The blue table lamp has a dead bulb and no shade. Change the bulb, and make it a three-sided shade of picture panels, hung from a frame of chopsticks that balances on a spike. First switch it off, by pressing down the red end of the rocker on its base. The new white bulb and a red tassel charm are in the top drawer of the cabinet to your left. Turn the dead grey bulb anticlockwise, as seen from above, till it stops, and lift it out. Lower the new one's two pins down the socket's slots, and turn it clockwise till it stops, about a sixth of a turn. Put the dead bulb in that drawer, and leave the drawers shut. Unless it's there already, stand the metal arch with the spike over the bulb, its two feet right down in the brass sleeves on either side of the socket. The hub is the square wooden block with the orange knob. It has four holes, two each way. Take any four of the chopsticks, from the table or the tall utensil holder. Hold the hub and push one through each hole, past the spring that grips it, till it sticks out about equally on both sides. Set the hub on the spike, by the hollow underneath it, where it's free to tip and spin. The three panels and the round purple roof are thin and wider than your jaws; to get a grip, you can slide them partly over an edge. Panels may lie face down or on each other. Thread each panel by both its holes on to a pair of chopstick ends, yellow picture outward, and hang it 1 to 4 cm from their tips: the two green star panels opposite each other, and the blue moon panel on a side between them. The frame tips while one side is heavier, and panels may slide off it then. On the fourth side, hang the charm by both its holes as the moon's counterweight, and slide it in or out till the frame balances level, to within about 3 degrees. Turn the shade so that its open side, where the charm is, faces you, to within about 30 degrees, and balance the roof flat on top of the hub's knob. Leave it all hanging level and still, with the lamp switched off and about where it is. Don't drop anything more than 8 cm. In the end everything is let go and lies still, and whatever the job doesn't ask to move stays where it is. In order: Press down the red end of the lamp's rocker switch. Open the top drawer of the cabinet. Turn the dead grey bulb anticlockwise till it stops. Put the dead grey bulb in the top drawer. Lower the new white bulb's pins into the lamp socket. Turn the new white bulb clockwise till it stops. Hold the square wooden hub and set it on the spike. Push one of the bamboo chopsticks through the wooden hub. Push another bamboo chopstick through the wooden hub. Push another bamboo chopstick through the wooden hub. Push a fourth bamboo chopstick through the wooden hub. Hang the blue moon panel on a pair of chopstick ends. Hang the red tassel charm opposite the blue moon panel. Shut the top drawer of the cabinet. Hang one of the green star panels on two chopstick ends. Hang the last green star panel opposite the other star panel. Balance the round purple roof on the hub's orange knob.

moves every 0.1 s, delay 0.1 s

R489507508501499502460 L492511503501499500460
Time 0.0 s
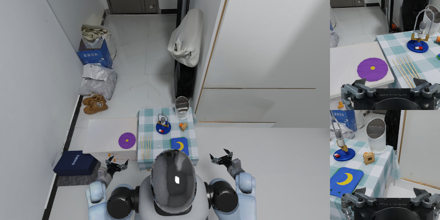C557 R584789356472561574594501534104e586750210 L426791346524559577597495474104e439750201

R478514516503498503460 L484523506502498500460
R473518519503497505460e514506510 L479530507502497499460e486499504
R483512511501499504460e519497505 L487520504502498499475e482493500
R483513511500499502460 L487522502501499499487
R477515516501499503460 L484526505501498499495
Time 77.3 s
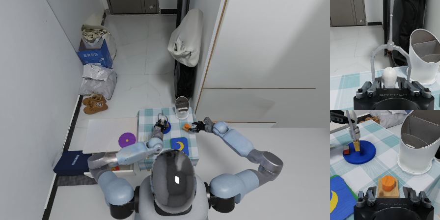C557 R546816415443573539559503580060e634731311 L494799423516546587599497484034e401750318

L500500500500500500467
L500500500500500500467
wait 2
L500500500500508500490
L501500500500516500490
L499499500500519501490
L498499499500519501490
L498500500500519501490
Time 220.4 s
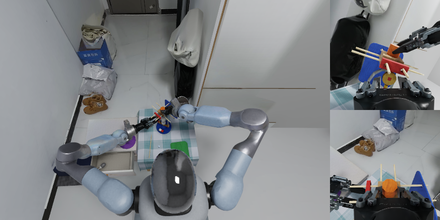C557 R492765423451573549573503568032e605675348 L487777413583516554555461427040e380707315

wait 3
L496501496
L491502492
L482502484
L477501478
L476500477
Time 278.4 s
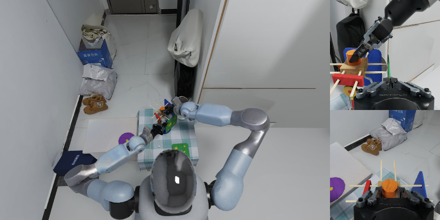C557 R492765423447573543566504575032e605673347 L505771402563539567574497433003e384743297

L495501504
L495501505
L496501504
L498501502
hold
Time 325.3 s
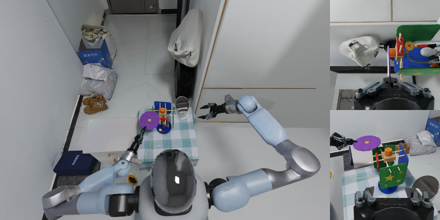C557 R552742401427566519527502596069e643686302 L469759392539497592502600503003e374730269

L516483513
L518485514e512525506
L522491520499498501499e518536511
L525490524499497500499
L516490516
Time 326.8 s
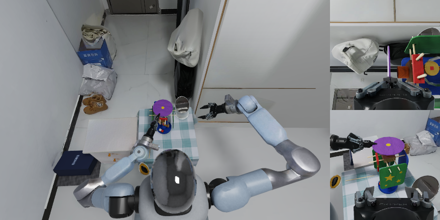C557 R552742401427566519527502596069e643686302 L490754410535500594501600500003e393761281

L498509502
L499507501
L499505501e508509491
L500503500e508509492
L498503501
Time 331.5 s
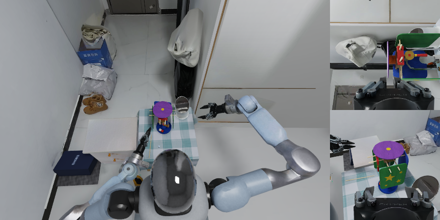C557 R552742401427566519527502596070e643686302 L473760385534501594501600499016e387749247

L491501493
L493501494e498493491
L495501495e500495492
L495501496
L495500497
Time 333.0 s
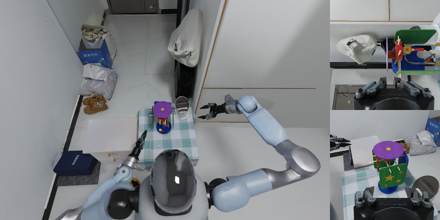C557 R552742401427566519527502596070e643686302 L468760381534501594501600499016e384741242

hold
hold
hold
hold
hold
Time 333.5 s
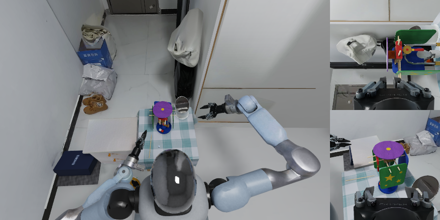C557 R552742401427566519527502596070e643686302 L468760381534501594501600499016e384741242

hold
hold
hold
hold
hold
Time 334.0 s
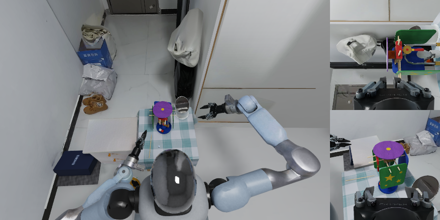C557 R552742401427566519527502596070e643686302 L468760381534501594501600499016e384741242

done
